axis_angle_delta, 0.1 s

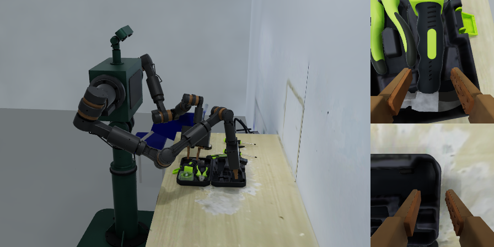R 586 -272 68, 17 1 -99, -1 -100 -2, 25. L 379 -90 57, -9 -41 -91, -98 18 1, 39. Camera 519 -1773 848, -10 93 -34, 99 11 0

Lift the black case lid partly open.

right position: 0.0 -0.1 -2.5; rotation: -0.81 0.11 -0.58 0.7; gripper: 2.5
left position: 0.3 1.3 4.0; rotation: 0.18 0.15 0.97 1.5; gripper: 3.9
